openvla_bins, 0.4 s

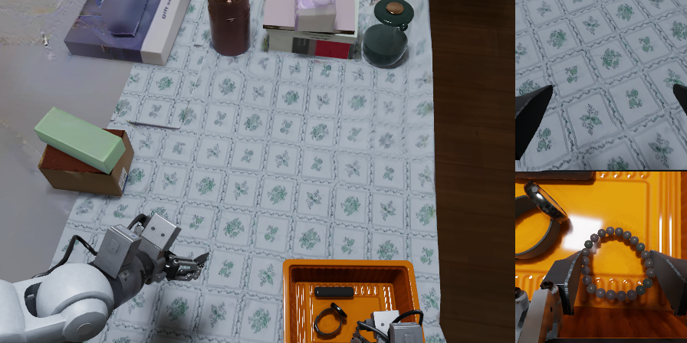R 224 321 958, -1 0 100, 100 -4 1, 58. L -132 129 903, 39 -15 91, 84 47 -28, 98. Camera 1015, 0 -51 -86

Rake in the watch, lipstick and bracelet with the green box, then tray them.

128 129 131 128 128 128 123 128 128 128 128 128 128 255
